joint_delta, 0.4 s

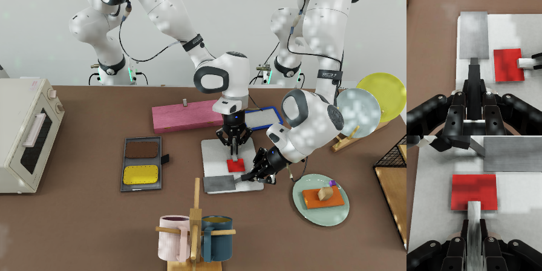R joints 48 29 0 -105 -44 148 81, 496 115 33, 50 5 -87, 9 -100 -1, 15. L joints -12 21 -7 -112 -39 137 100, 607 168 45, 3 -49 -87, -100 -7 0, 19. Camera 1059 -28 894, -59 3 -81, 2 100 3

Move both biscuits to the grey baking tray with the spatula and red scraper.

R508507487501482506526485 L499495500495501503500481
